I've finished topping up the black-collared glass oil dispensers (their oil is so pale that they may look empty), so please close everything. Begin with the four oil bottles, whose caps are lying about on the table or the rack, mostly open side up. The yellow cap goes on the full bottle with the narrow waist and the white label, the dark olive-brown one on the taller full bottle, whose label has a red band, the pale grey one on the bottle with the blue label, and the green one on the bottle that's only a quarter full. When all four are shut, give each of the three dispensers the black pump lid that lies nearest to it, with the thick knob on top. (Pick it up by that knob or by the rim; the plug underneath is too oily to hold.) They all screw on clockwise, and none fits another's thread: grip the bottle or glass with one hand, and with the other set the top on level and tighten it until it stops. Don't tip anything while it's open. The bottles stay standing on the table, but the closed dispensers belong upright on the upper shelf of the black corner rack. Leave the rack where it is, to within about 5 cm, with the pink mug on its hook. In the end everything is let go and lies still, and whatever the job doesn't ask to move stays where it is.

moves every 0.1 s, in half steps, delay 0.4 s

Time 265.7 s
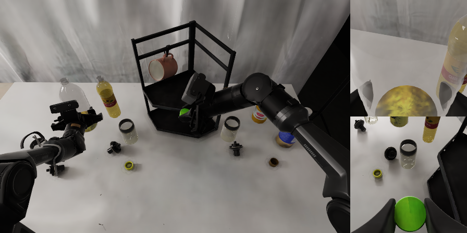C552 R502615342432568527531494595031 L408642372476539589597502525075

L568374497524528493490
L578380495524528493490
L586384492524530493490
L594398488524532493490
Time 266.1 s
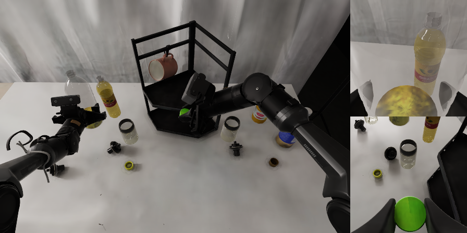C552 R502615342432568527531494595031 L418633369491540591600503508075

L597412486522534493490
L599424484520536491490
L601434479518538491490
L603440473518540489490
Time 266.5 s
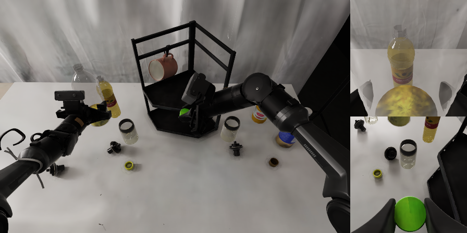C552 R502615342432568527531494595031 L429626366505541591600502494075

L607444469518544489490
L609444467517548487490
L611444465515550485490
L610450461513554485490
